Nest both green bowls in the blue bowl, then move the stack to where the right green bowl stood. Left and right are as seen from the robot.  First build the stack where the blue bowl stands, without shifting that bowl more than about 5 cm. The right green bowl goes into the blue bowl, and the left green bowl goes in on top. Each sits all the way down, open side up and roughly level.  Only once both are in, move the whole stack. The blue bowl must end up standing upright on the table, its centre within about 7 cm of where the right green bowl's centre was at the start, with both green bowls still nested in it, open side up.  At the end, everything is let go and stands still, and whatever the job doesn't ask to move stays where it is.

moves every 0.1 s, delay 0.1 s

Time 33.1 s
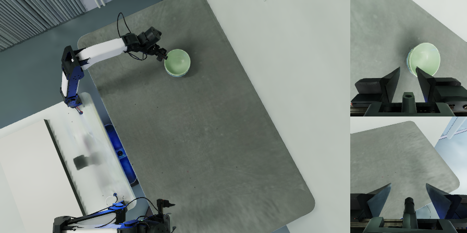C583 R500769174562578503504501400089 L484784364546588514573472438042

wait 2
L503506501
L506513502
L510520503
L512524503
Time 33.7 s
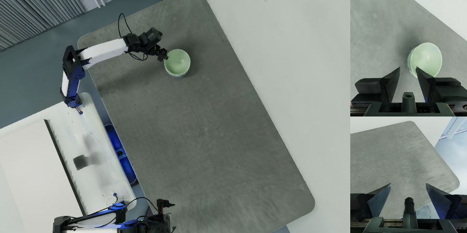C583 R500769174562578503504501400089 L485788364545588514573472438042

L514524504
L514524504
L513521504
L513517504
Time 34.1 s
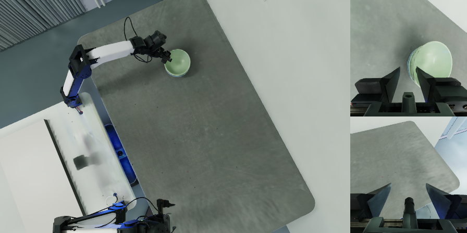C583 R500769174562578503504501400089 L489797365544589514573473438042

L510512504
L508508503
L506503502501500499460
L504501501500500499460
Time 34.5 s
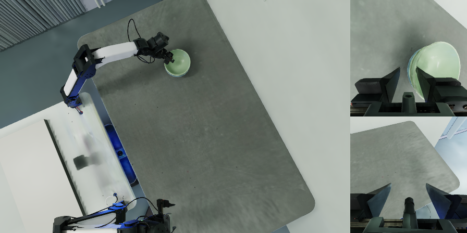C583 R500769174562578503504501400089 L492801366545588514573472438027

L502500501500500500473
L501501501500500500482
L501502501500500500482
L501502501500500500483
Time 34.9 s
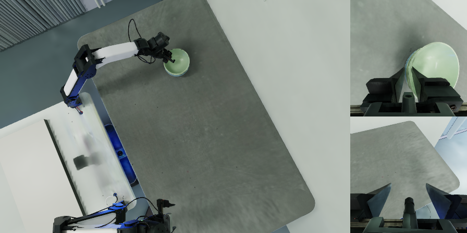C583 R500769174562578503504501400089 L492801366545588514573472438018

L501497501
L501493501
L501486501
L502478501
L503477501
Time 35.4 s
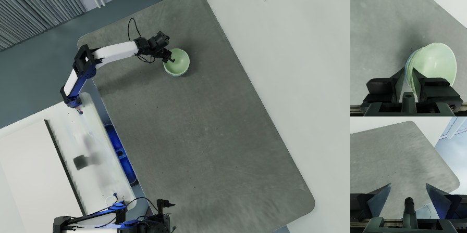C583 R500769174562578503504501400089 L491798366543589514574474438017

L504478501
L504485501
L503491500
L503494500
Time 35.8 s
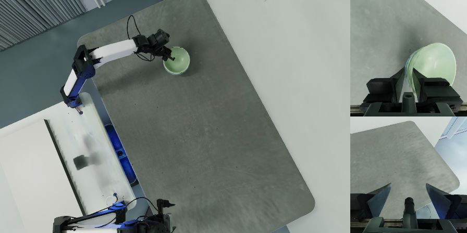C583 R500769174562578503504501400089 L491794366543589514574474438017

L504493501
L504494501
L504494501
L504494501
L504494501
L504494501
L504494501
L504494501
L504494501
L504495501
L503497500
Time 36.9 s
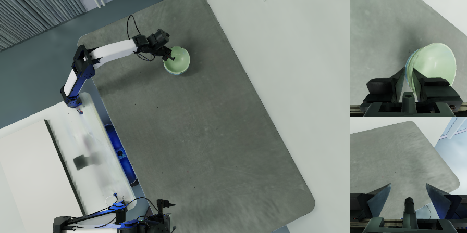C583 R500769174562578503504501400089 L492793367544589514574474438017

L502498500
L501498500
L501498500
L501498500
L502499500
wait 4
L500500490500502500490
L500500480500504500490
